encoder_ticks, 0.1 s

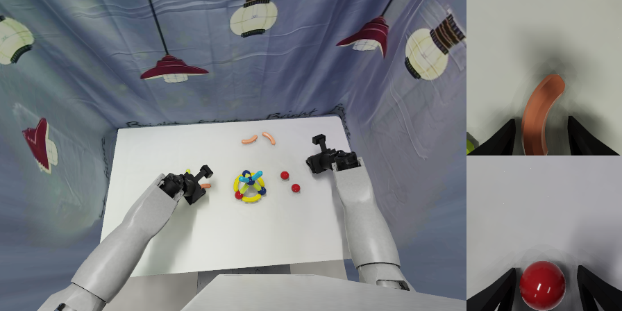R joints 1 -9 -2 76 22 -38 35, 544 -275 14, 46 19 -87, 39 -92 0, 54. L joints -6 31 -26 -90 -9 41 36, 416 194 14, 22 -30 -93, -78 -62 1, 46. Torso joints -123. Base. Head 0 65. Camera 161 60 897, 41 0 -91, 0 -100 0
2064,1949,2020,2915,2296,1613,2441,54,1975,2404,1750,1027,1940,2512,2463,46,-123,0,0,2048,2048,2793

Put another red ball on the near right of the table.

2064,1949,2020,2914,2295,1613,2442,50,1975,2404,1750,1027,1940,2512,2463,47,-123,0,0,2048,2048,2793
